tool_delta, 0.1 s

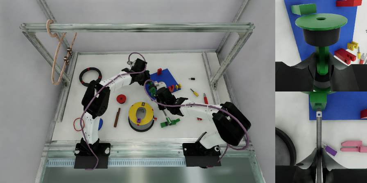R 107 903 443, -25 73 63, 93 -1 38, 10. L 41 873 593, 35 78 52, 79 -54 28, 22. Camera 969, -3 86 51, 100 4 0

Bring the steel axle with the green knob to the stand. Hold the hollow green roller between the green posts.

R500500500500500500490 L494492512502492495487
